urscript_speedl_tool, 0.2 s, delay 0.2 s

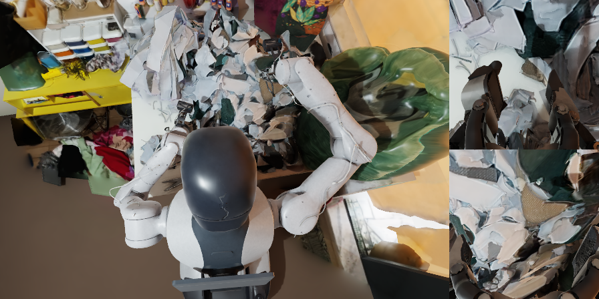R 189 812 595, -13 81 57, 98 2 20, 121. L -181 1018 484, 8 64 76, 96 15 -23, 47. Camera 1176, -1 95 30, 100 1 0

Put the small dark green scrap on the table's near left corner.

speedl(in_tool([0.000, 0.000, 0.000, 0.00, 0.00, 0.00]), a=5) # right
rq_move(0) # right
speedl(in_tool([-0.001, 0.004, 0.000, 0.00, 0.00, 0.00]), a=5) # left
rq_move(167) # left
